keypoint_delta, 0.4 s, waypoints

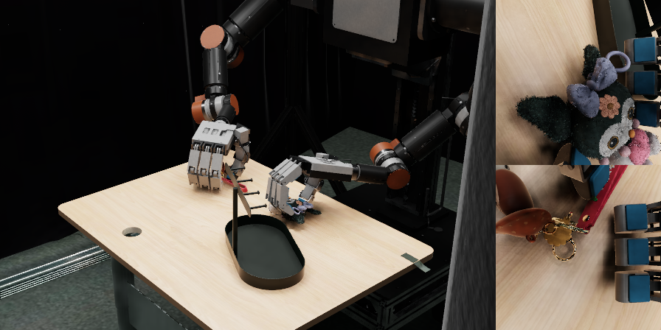R -67 906 1828, 0 100 0, 71 0 70, 17, tips -100 -69 133, -91 -99 127, -65 -114 123, -39 -128 118. L 116 888 1663, -27 93 -27, -65 -38 -66, 54, tips -101 60 139, -109 131 141, -79 142 138, -49 153 133. Camera 917, 0 42 91, 100 0 0

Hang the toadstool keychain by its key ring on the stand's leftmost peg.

R500504500510501510489501489t501495496i508512489m510517483r508516483 L500500500512507512489494489t500501499i508488496m505492497r505491496
